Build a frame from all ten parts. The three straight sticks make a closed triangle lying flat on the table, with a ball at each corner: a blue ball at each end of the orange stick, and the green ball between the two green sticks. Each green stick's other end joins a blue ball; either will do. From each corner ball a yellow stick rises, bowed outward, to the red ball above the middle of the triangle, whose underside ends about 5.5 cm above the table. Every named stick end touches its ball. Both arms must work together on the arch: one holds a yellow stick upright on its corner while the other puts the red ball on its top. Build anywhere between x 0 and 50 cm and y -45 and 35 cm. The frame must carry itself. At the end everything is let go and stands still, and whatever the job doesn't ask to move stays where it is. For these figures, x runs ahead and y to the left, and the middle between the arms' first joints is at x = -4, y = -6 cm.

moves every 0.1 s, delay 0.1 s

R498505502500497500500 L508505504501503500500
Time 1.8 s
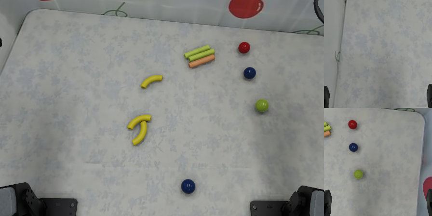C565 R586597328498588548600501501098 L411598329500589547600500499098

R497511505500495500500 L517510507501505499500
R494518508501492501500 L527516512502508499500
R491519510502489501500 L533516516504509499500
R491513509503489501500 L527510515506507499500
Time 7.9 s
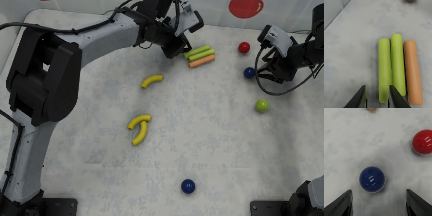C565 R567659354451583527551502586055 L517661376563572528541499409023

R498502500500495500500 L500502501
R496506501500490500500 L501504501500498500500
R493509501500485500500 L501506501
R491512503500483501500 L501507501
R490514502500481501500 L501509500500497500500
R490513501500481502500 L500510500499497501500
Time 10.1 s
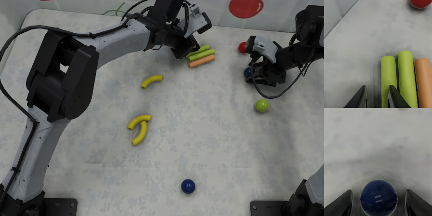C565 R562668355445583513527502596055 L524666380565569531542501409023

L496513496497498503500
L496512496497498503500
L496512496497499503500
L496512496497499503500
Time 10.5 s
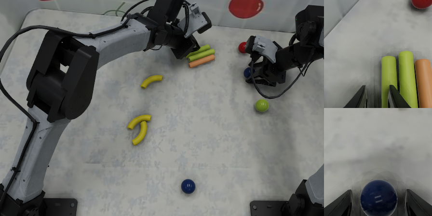C565 R562667355445583513527502596055 L524666380565570531543501410023

L496512495497500503500
L496511496498500503500
L496511496498500503500
L496511496498500503500
L494505494498500503500
L492499493498500503500
L488491492497500503500
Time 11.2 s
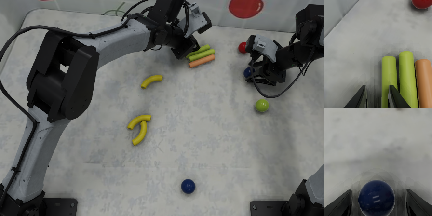C565 R562667355445583514527502596055 L524666380565570531543501410023

L485483490497500503500
L484477489497500503500
L483470490498500503500
L487471493
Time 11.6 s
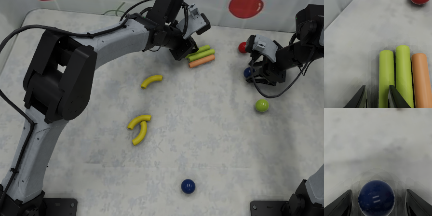C565 R562667355445583514527502596055 L522666377562573529544499410023

L492471497
L496469500503501498500
L496469501503501498500
L497469501503501498500
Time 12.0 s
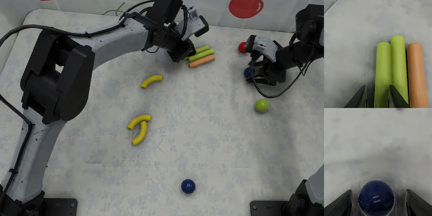C565 R562667355445583514527502596055 L521667376561574528544498410023

L497468501504501497500
L499468504505501496500
L501468507506501495500
L503474509506501495500
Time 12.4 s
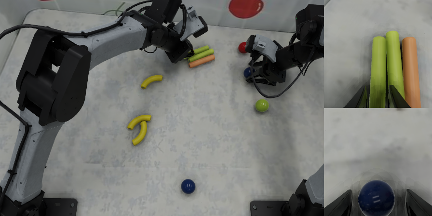C565 R562667355445583514527502596055 L519664374560576527544497410023

L503485507504501497500
L504494504502501498500
L505496503
L505497502
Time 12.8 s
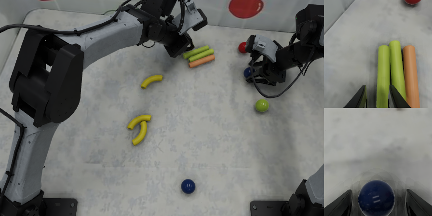C565 R562667355445583514527502596055 L519659376561574529543500410023

L504499502
L503502501
L502503500
L501504500
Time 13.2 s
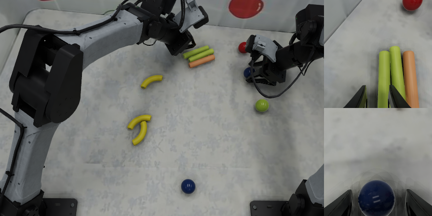C565 R562667355445583514527502596055 L520658376563572530543500410023

L501505499
L501505499
L501505499
L500505499
L499506500
L499506499
L500506499
L500506499
R500500499500500500469 L499506499
R500500499500500500469 L499504500
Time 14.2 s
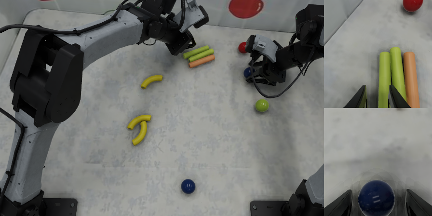C565 R562667355445583514527502596047 L520658377562572530543500410023

R500491499500500500484 L499502500
R500481499500500500490
R496475496500495501490
R493471492501490503490 L500502499
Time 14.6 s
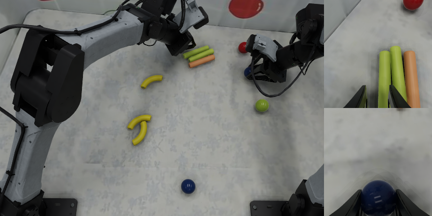C565 R562666355445583512526503596034 L520659377562572530543500410023

R485473480501486505490
R476477467501483507490 L500502500
R473480464501483507490 L499502500
R469481461502484507490 L499502499
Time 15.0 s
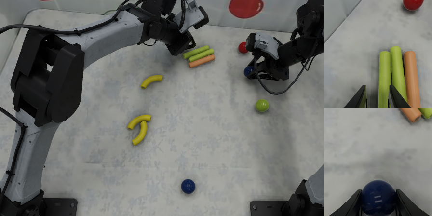C565 R558661350441581504513505599034 L520659377562572530543500410023

R468484460502485507490
R468487458501486507490
R468489459501486507490
R468490459502487507490
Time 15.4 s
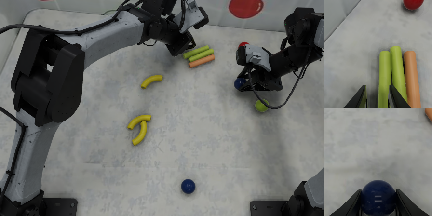C565 R549659338438578494498506600034 L520659377562572530543500410023

R470491460502488507490
R469493461502487507490
R470495464503487508490
R470497466503487508490
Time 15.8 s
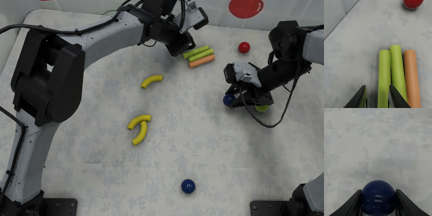C565 R542659327436576486486507599034 L520659376562573529543500410023

R479496477503491507490
R482497482504491507490
R484498483504491507490
R483500480503490507490
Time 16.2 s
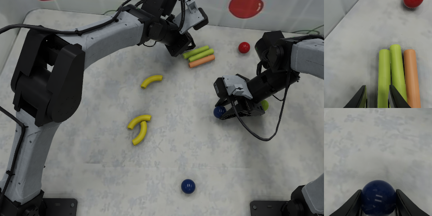C565 R536660320435573479476507597034 L520659376562573529543500410023

R484500481503490507490
R487499485503493506490
R491502489502494505490
R493503491501495505490
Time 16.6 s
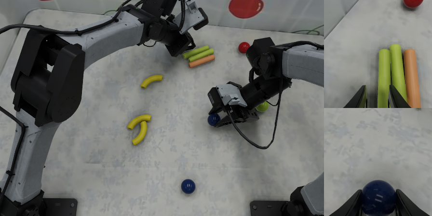C565 R532662315435571473466504594034 L520659376562573529543500410023

R495505493501495505490
R495508493500495504490
R495509492499495504490
R495508491499495504490
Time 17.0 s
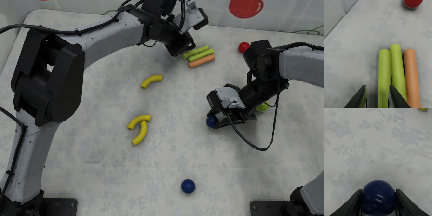C565 R531664314435570472463503593034 L520659376562573529543500410023

R496505492500496504490
R496502493500498503490
R496501494499499503490
R496501493499499503490
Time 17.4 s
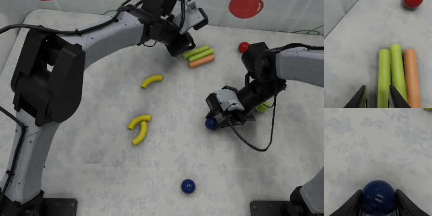C565 R531665314435570471461501592034 L520659376562573529543500410023

R497500493498499503490
R497500493498499502490
R498500494
R498500495
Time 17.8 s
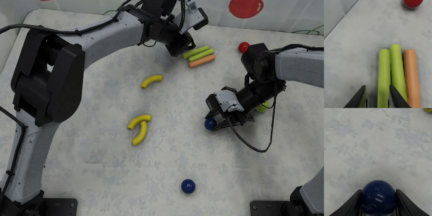C565 R530665313434569470460501592034 L520659376562573529543500410023

R499500497
hold
hold
hold
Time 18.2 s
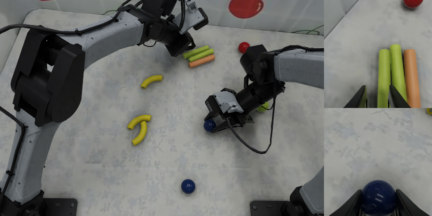C565 R530665313433568469460502591034 L520659376562573529543500410023

L497502498500501499500
L494505497
L492507494500502499500
L492501496501503498500
L492494499503504497500
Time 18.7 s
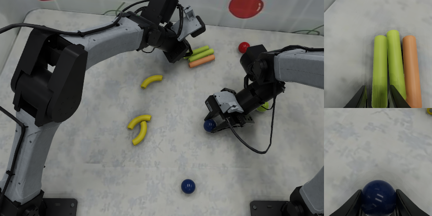C565 R530665313433568469460502591034 L517667373560575526542497409023

L492490500504504496500
L498489502504504496500
L504491504504503496500
L509493506504503496500
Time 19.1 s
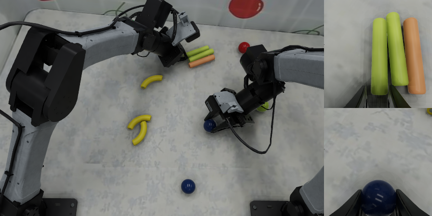C565 R530665313433568469460502591034 L515668373561575526541498409023

L511497506503502497500
L510499505502502498500
L511502505
L511505506
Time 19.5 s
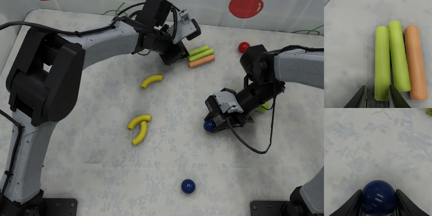C565 R530665313433568469460502591034 L516666374563573528541500409023

L511510505
L511513504
L511513503
L508511503
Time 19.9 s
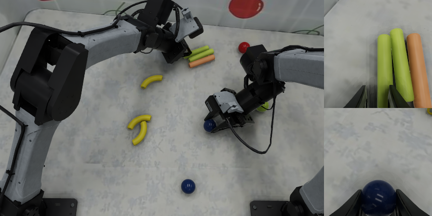C565 R530665312433568469460502591034 L518666376564572528540501408023

L505511502
L503511502
L503511502
L503511502
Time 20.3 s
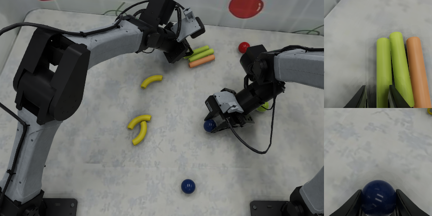C565 R530665312433568469460502591034 L519666376564572528540501408023

L502511500
L500511498
L499511497
L498510497497500501500
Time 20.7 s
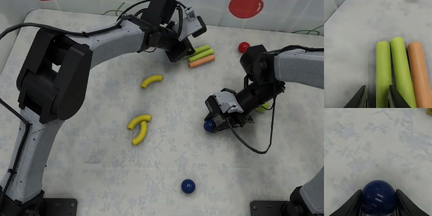C565 R530665312433568469460502591034 L520666377565570529539501408023

L497510497497499502500
L497510497497499502500
L496510497497499502500
L496510497498500502500
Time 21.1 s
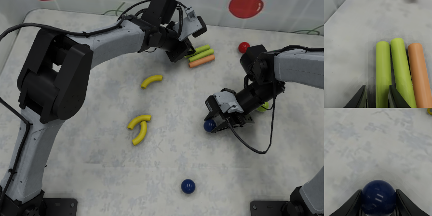C565 R530665312433568469460502591034 L521666377565570528539501408023

L494503496498500502500
L492497495498500502500
L489489494498500502500
L486481492498500502500
L485475490498500502500
L484469489
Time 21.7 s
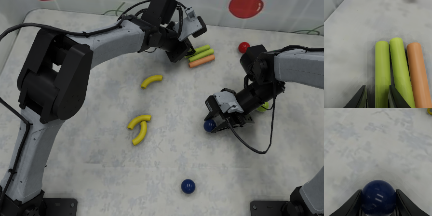C565 R530665312433568469460502591034 L520667375564572526539499408023

L487466494
L493458501504500498500
L496456505506500496500
L498457506507501496500
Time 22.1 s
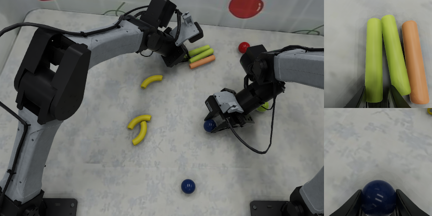C565 R530665312433568469460502591034 L517669372561576522540495408023

L499457506507501495500
L499457507508501495500
L500459507507500495500
L501468504506501496500
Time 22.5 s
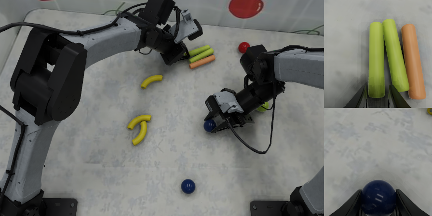C565 R530665312433568469460502591034 L516665373562575524540497408023

L502482501503501497500
L502496499
L501503498
L501504498
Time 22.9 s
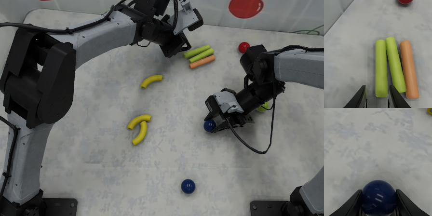C565 R530665312433568469460502591034 L516658374564572527539500408023

L501504499
L501502500
L501501501
L501502501
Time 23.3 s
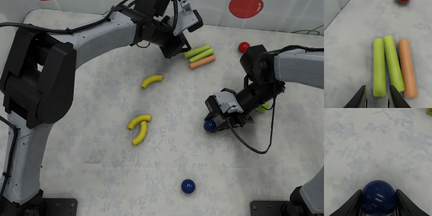C565 R530665312433568469460502591034 L516658374564572526539499408023

L501502501
L500502501
L500502501
L500503500
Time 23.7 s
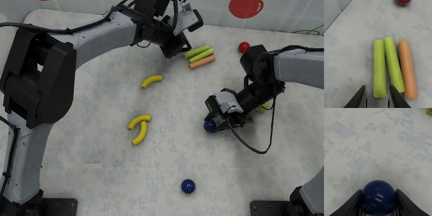C565 R530665312434568469460502591034 L517658374564572527539499408023

L500503500
L500503500
L500503500
L500503500
L500503500
R500493500 L500503500
R500487500 L500503500
R500483500 L500503500
R500485500 L500503500
R501491499 L500503500
